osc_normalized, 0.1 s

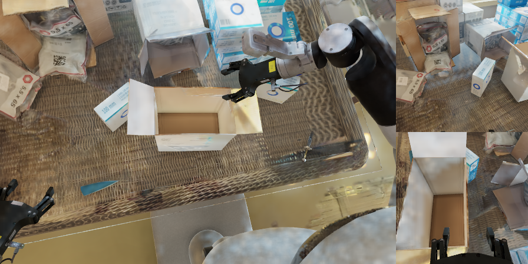R 445 -21 231, 9 70 -70, 99 -13 0, 60. L 253 443 228, 76 -28 -58, -35 -94 0, 69. Camera 187 171 855, 23 -15 -96, -15 -98 12

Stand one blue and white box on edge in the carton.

[-0.004, -0.022, 0.019, -0.005, 0.002, -0.005, -0.82, 0.000, 0.000, 0.000, 0.000, 0.000, 0.000, -1.00]
